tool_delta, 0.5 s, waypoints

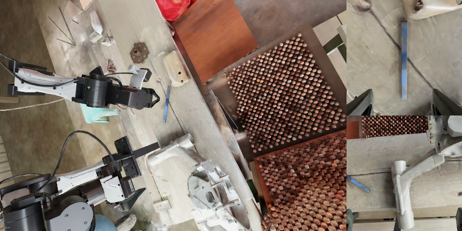R -296 401 -187, 42 89 19, 40 0 -92, 98. L -353 587 35, 13 99 -1, 98 -13 -15, 56. Camera 704, -40 91 -5, 91 40 0

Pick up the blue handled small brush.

L506505587514499501499
